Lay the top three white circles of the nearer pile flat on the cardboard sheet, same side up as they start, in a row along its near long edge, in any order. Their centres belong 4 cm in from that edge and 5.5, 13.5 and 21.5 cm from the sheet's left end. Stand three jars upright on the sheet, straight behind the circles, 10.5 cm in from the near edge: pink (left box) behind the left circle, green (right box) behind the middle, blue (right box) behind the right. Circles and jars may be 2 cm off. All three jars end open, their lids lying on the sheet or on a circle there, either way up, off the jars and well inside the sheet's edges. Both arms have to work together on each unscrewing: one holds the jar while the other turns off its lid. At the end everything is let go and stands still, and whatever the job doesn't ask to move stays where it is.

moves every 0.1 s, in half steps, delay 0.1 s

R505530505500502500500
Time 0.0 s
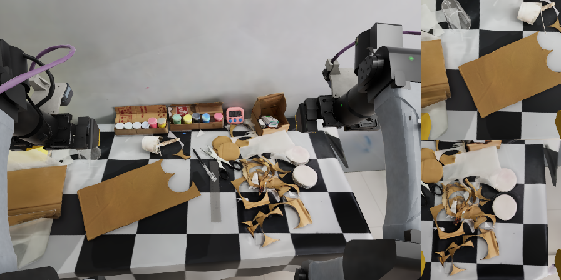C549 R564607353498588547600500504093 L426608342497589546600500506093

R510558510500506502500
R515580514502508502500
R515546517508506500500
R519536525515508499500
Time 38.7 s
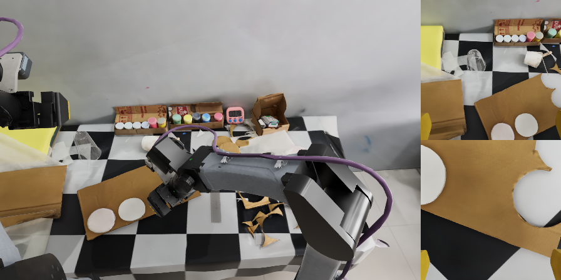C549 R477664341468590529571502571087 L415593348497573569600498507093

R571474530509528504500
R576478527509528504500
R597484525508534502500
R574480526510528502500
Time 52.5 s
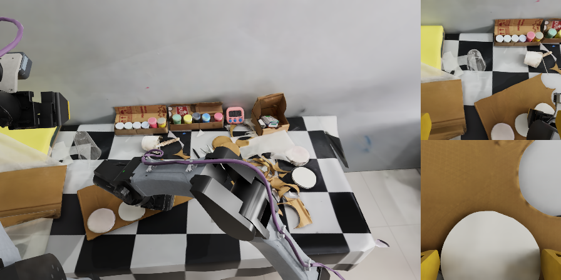C549 R460678348505589546599502485071 L415593348497573569600498507093

R515506499502502492490
R509502498
R507500497
R507500495
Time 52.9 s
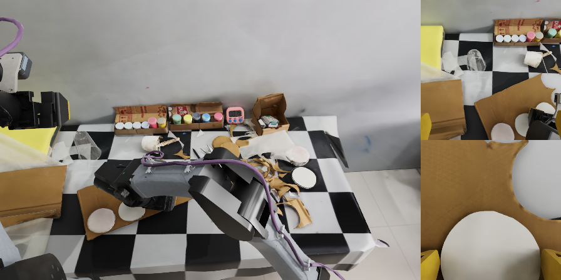C549 R462679349507588547599501483071 L415593348497573569600498507093

R505500495
R505500497
R503500497
hold
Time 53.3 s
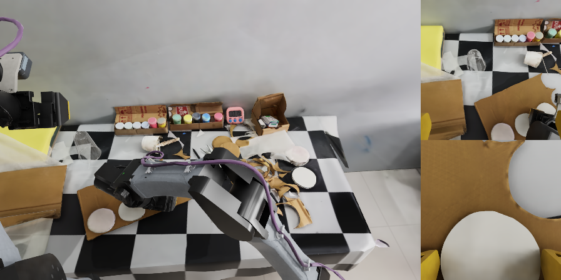C549 R462679348509588547599499483071 L415593348497573569600498507093

hold
hold
hold
hold
R498498502500500502517
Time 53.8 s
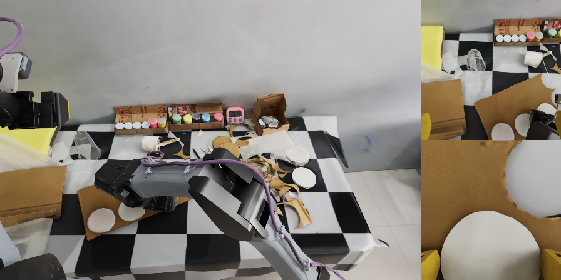C549 R463679348509588547599499483071 L415593348497573569600498507093

R498498502500500502517
R498498502500500502512
hold
hold
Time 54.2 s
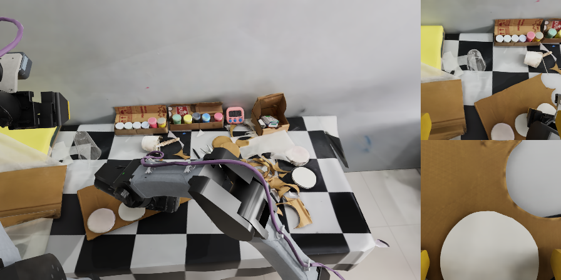C549 R463679348509588547599499483087 L415593348497573569600498507093

hold
R498484502
R498470502
R498446502
R496420501
R493396503
R498382502
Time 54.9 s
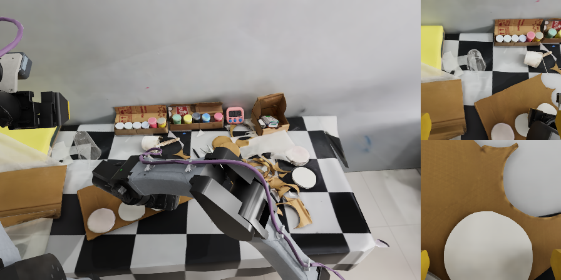C549 R463675348511588546599497483087 L415593348497573569600498507093

R510362519505492503500
R525350536507486504500
R541372558509474504490
R551402578514466503490
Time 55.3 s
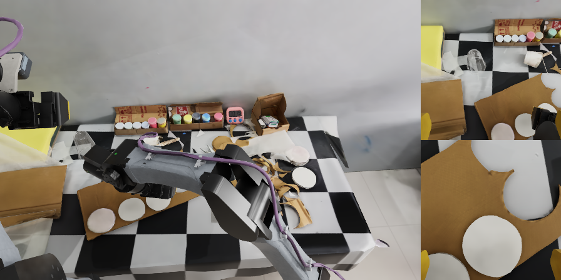C549 R462662350509588547599497487085 L415593348497573569600498507093

R547436576512466503495
R535462577513462505494
R518470579514456509494
R509466572515458514500
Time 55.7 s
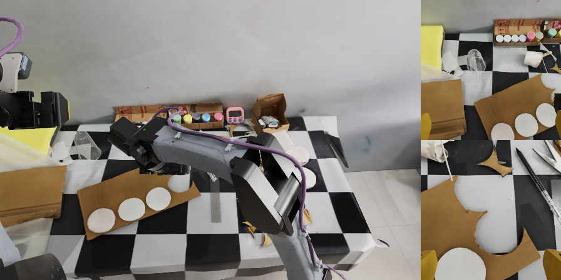C549 R473656361506587550600493500073 L415593348497573569600498507093

R509454582519456516493
R508446588522454519493
R503446580522456521500
R504446585522454521493
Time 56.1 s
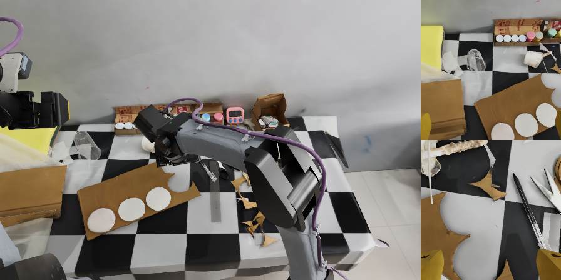C549 R479658371497586551598493517065 L415593348497573569600498507093

R504444587524452522493
R500444578524454522500
R505442583526454522493
R504438585528450522493
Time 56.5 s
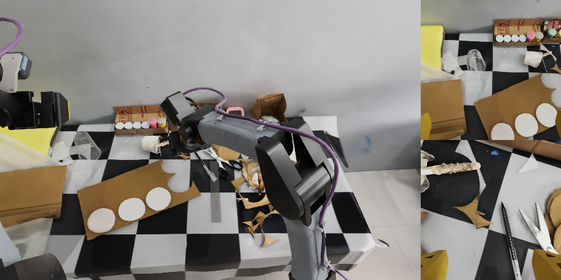C549 R485659382486585551594496533057 L415593348497573569600498507093

R502436578526454522500
R505440581526452522493
R504444585526450522493
R497446581526454522500
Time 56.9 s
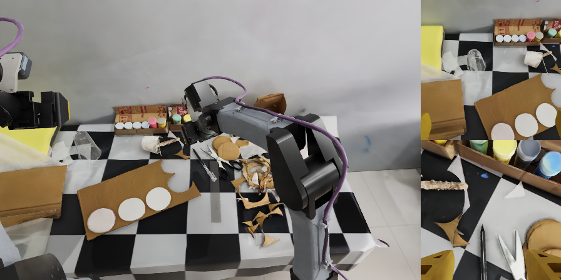C549 R491657392473582550588499548047 L415593348497573569600498507093

R496454593528454522494
R496460595526452522494
R496462595526454522500
R496470587524462520500
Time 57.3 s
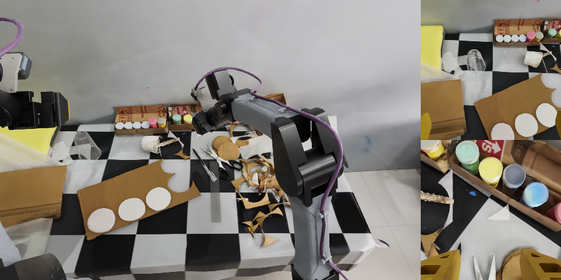C549 R496657403461579547579503561040 L415593348497573569600498507093

R489478569523470517500
R480482555521474515500
R479482551519478514500
R480470545519482514500
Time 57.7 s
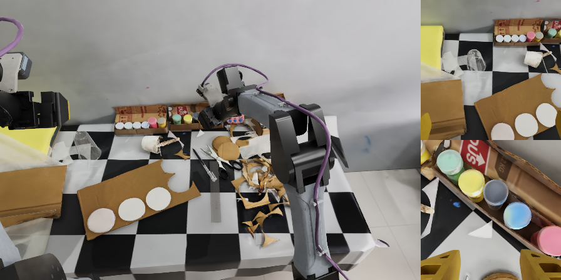C549 R498661411453577544572504569040 L415593348497573569600498507093

R486466544520488512500
R489464541520490512500
R489470541520490512500
R489474541518492512500
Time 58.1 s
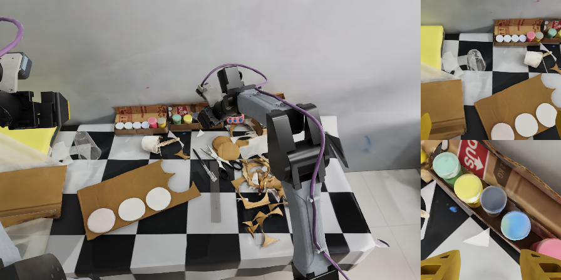C549 R497662414451576543570504571040 L415593348497573569600498507093

R491476543518492512500
R490472545520492512500
R489466543520492512500
R490462539520492512500
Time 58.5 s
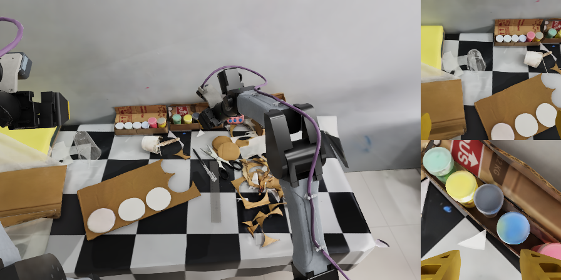C549 R498665415451576543570505571040 L415593348497573569600498507093

R488458536520494512500
R489456534520494512500
R489458532520494512500
R489458532520494512500
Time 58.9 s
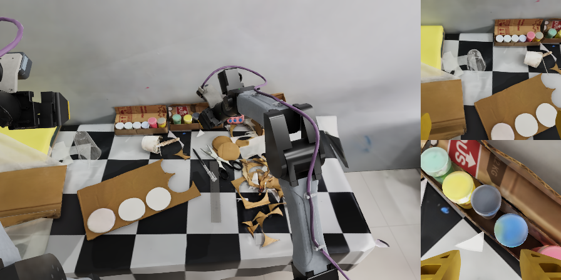C549 R498665416451576543570505572040 L415593348497573569600498507093

R489462530518494510500
R491470523515496507500
R493482513509496504500
R495496503
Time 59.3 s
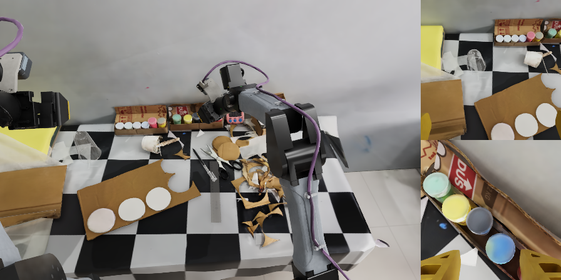C549 R496661420447570547568502573040 L415593348497573569600498507093

hold
R500504498
R500504498
R502504498
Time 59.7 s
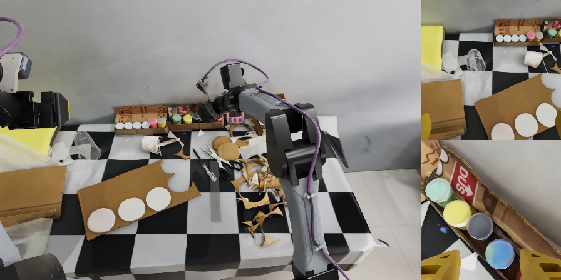C549 R496660421446569548567502574040 L415593348497573569600498507093

R502504498
R500504498
R500504498
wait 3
R501506504
R499510512
R498514518
R498514518
R502520509
R504522501
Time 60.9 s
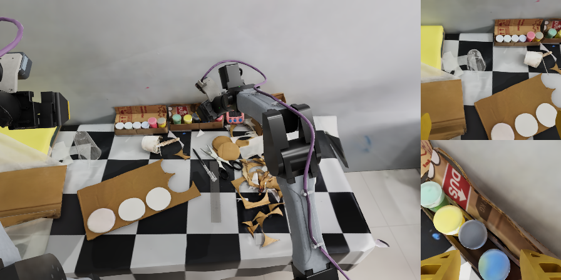C549 R495662424446569548567501574040 L415593348497573569600498507093

R505520497
R504522499
R505526497
R505528497
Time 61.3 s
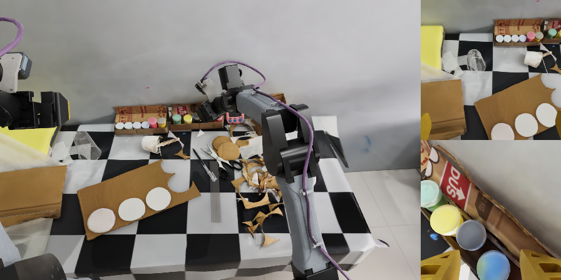C549 R495663424446569548567502574040 L415593348497573569600498507093

R505532497
R505538495
R505536495
R506534493
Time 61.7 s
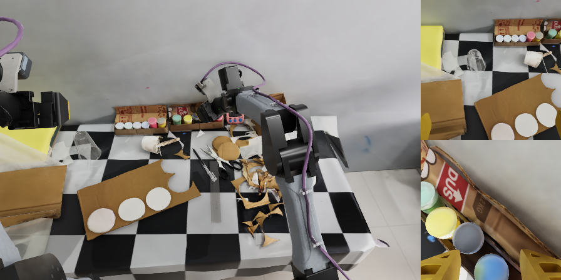C549 R495664424445568548567501574040 L415593348497573569600498507093

R506528493
R508524493
R506524493
R506524493
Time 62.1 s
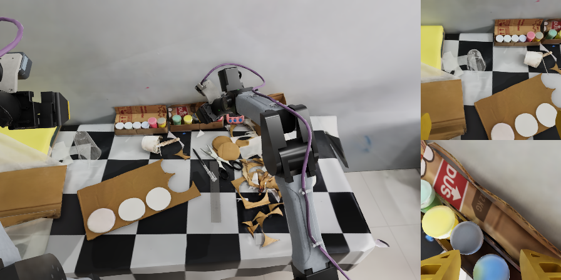C549 R495666424446569548567501574040 L415593348497573569600498507093

R506520493
R505512497
R504504501
R502498502
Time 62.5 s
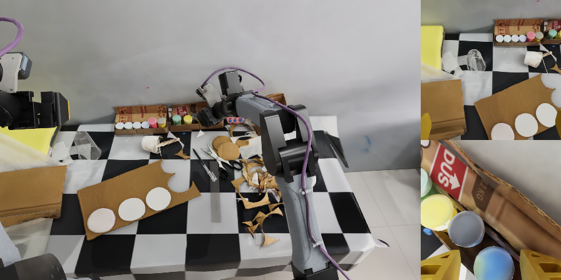C549 R495668423446570547567502574040 L415593348497573569600498507093

hold
hold
hold
R498500498500500500476
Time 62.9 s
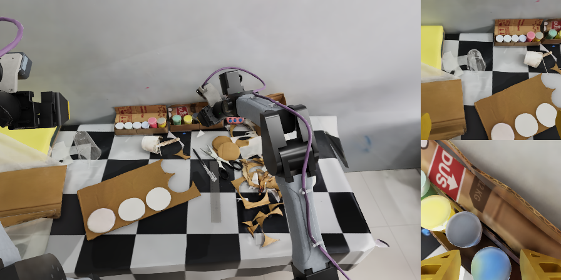C549 R496668424446569548567502574040 L415593348497573569600498507093

R498500500500500500476
R498500498500500500488
R498500498498500500490
R500500498500500500490
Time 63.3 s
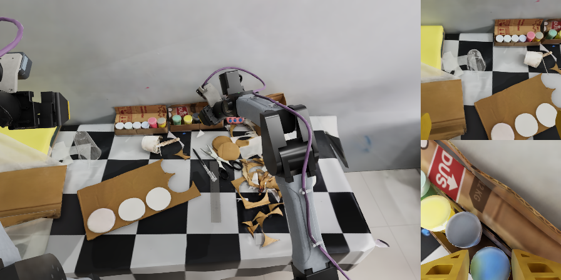C549 R496668424446569548567502574027 L415593348497573569600498507093

R498500498498500500490
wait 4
R500486498 L524518501506514501496
R500472498 L547538502512530501500
R500472498 L549534502512530501500
R500444500 L559522509522538501495
R500418502 L566518518530544502495
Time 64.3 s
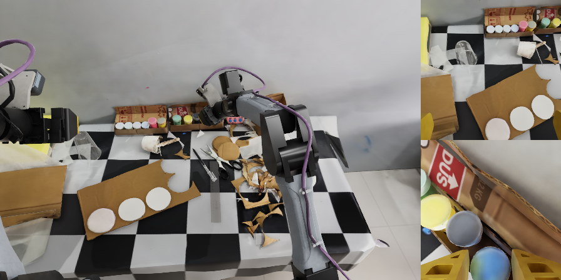C549 R496668423446570547567503574027 L419601346503573568600496500088

R497420503 L556518516524538501500
R495408493 L554514516524538501495
R496398479 L553508520526538502500
R496380472 L559520513525540499500
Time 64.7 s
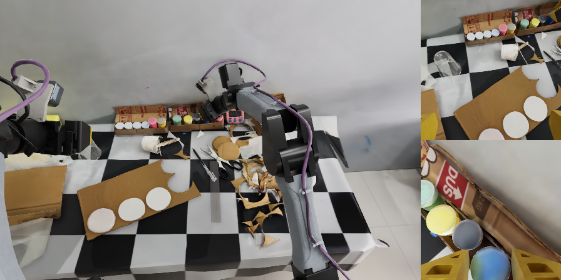C549 R496664423447572545567504574027 L426607347514568572599496484082

R498372453509504504490 L563520512525542499500
R496374432513506505490 L561518511527542498500
R493394410513506505490 L563520510527542498500
R488416414515508505490 L564520508526542495492
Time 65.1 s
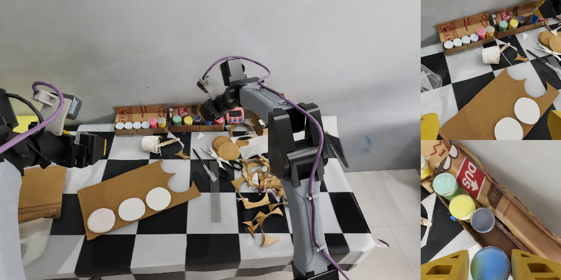C549 R497656414448574543568505573027 L434613348528563573595495469080

R488436422517508506490 L566520508526542495492
R494444425517512506490 L564518508526542495495
R495440429517512506490 L564520506526542493495
R494432431521512509490 L565520504526542493495
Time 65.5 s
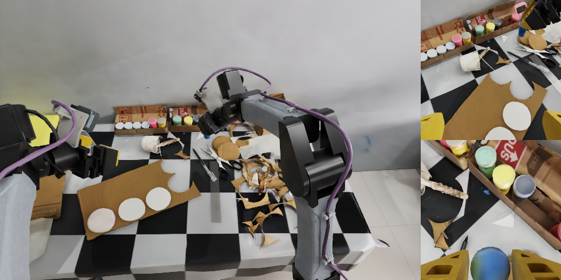C549 R497656397450576542569506572027 L442620348542557571588494453072

R492430433523512509490 L565520504526542493500
R494434431521512509490 L565520502524542491500
R494438431519514508490 L565520502524542491500
R495442429519514508490 L563522501523542489500
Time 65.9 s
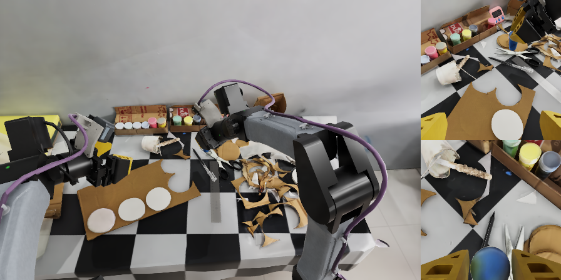C549 R496654383451575544570505571027 L450626349555550567579495439068

R497448428517514508490 L563528501521542488492
R497450428516514510490 L561532501517540485492
R499450430516516510490 L564534499517540485495
R499454428516516510490 L566534498517542485495
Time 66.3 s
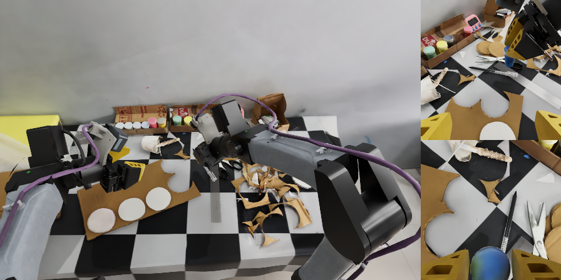C549 R495653368452575546572503569027 L458632349568543559567495426060

R501454429516516510490 L566534498518544483495
R501456439514516509490 L560530497517540485500
R502460441514516509490 L564536495516544481500
R505464440512518509490 L572542491517548479500
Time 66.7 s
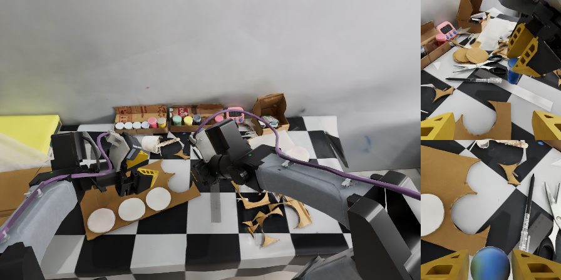C549 R494652354453574549573502568027 L467639350580536548553495415056

R507470457511516506490 L557530492514540483500
R510470482509514506490 L554528489514538483492
R514472503507514506490 L550520488516536483492
R513478505507512506490 L554528487512536482495
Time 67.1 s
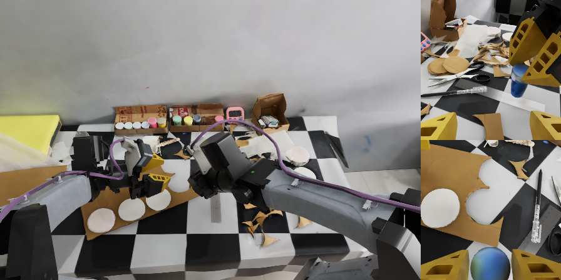C549 R494650347453572552575501566027 L475645350589529534537495407050

R513478505505510503490 L542522485507528485500
R512478503505508503490 L534516485507524485500
R510478502505506503490 L530512486507522487500
R506484501505504503490 L530518484503522486500
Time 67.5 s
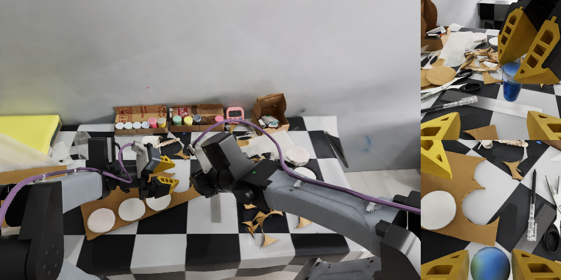C549 R495649348455571554577501564027 L480648350594524525526497404048

R502494500 L528518484501522488500
L524512485503520488500
R498504500 L524510485503518488500
L523506489503518488500
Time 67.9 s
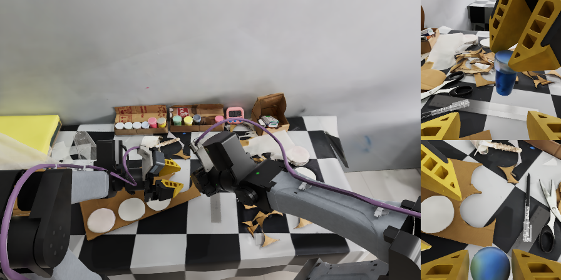C549 R495647348455569556578500562027 L484652349596521519520496402048

L523506489502518490500
L517506489500516492500
L512498492502512492500
L510494492500510492500
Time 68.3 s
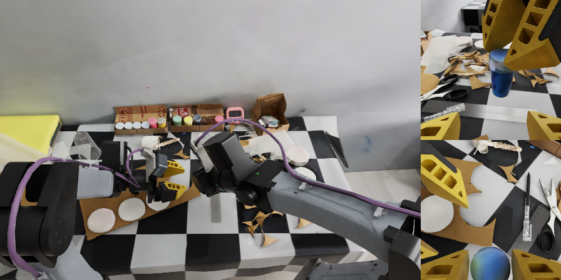C549 R496647348455570556578500562027 L486653349597519515515499401048

L509498488495508493500
L508498490495508493500
L508498490495508493500
L508500491495508493500
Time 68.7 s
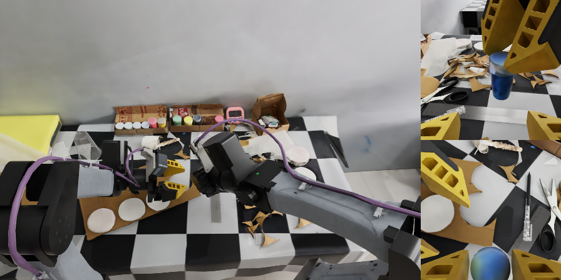C549 R495647348455570556578500562027 L486653349597518514514499401048

L505498495497504495500
L502498498
hold
hold
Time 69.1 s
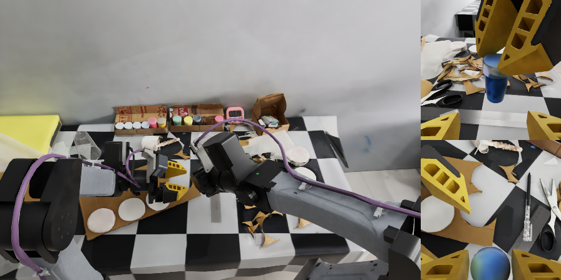C549 R495647348455570556578500562027 L487653348598515511511497401048

hold
hold
hold
L518500500500500502495
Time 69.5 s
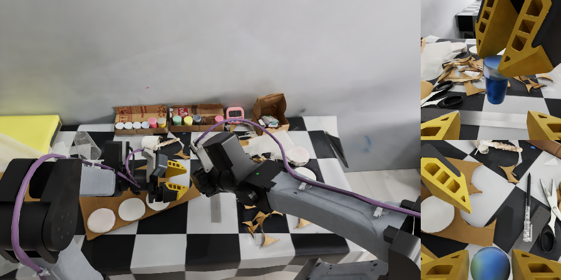C549 R495647348455569556578500562027 L487653348598515511511497401048

L535502499500500502495
L543504499
L528508504499494504500
L518510512499490504500
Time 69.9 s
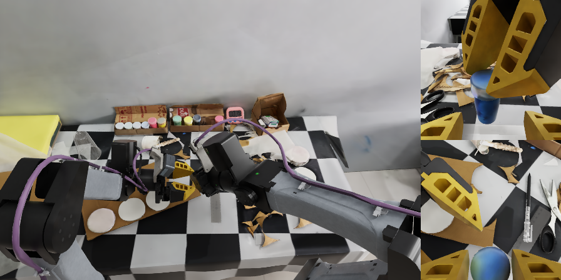C549 R495647348455569556578500562027 L493651346599514506507497400043

L515512516499488504500
L516516510497490505500
L514516509499490506500
L512514511499490506500
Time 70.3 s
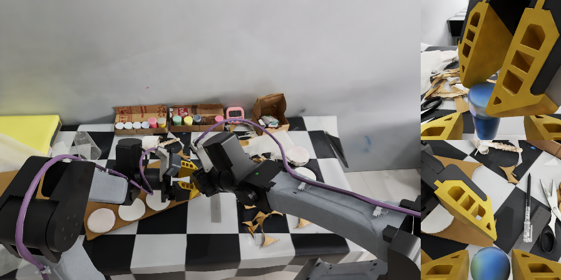C549 R495647348455569556578500562027 L496651347599513506506497400043

L514516511499490506500
L516514510499490504500
L512512509501490504500
R501502496 L506508510503490505500
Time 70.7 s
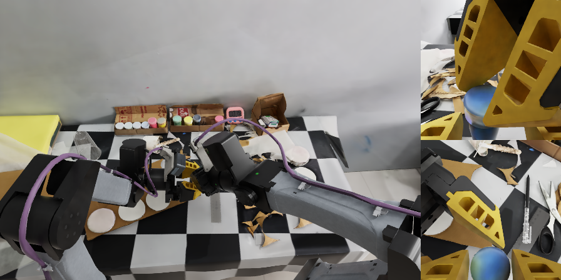C549 R495647348455569557578500562027 L498652347599514506507496400043

R501502496 L502506511503490505500
R500502498 L500506510503492503500
R500502498 L500506510503492503500
R502502498 L500506510505492503500
